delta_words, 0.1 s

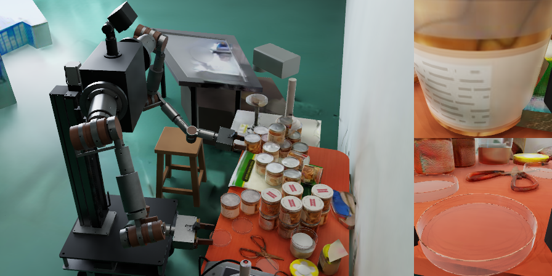R 14 1303 1211, 100 7 -7, -7 0 -100, 71. L 195 1291 1835, 97 17 -16, -16 0 -99, 72. Camera 1330, 0 56 83, 100 0 0

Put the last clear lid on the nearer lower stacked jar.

R right 1 down 1 tipaway 0 open 1 L right 2 tipaway 0
